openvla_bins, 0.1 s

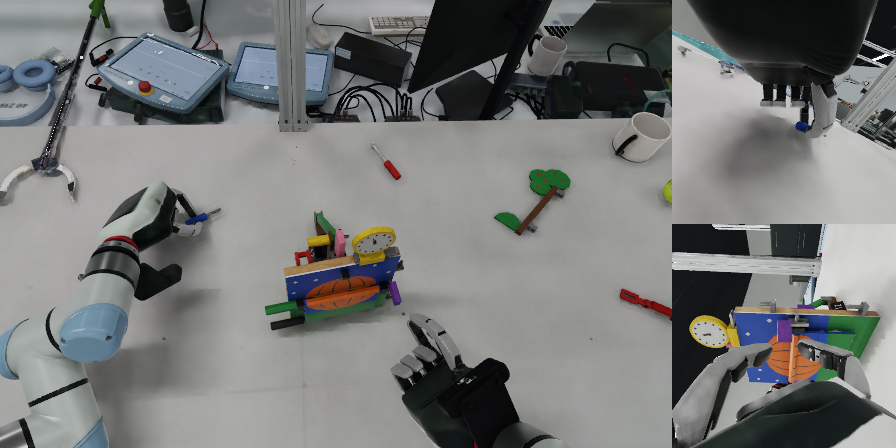R 125 154 697, -48 -77 42, -3 49 87, 27, tips 25 109 203, 29 148 205, 11 102 144, -14 105 142, -31 108 141. L -290 -10 912, 46 15 87, -53 -74 41, 14, tips -28 103 208, -30 132 209, -15 98 148, 10 103 143, 26 109 141. Camera 804, 4 -52 -85

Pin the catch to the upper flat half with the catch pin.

137 120 135 139 133 108 88 128 128 128 128 128 128 128 128 128 128 128 128 128 128 128 131 121 118 128 129 127 0 128 128 128 128 128 128 128 128 128 128 128 128 128 128 128
